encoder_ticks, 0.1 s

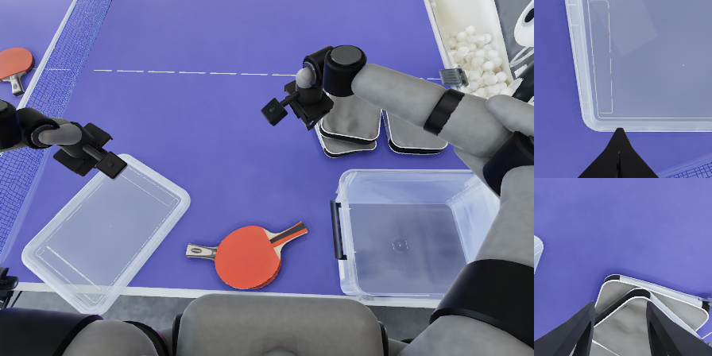R joints -71 35 -67 -98 -14 20 -84, 470 -61 212, -1 -4 -100, 83 55 -4, 40. L joints -84 78 -93 -86 -10 -30 -56, 338 411 188, 1 0 -100, -87 50 -1, 0. Camera 49 12 775, 42 2 -91, 4 -100 0
1243,2446,1285,932,1894,2276,1089,40,1096,2936,985,1066,1934,1707,1409,0

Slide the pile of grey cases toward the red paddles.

1259,2425,1276,995,1852,2189,1068,30,1096,2936,985,1066,1934,1707,1409,0
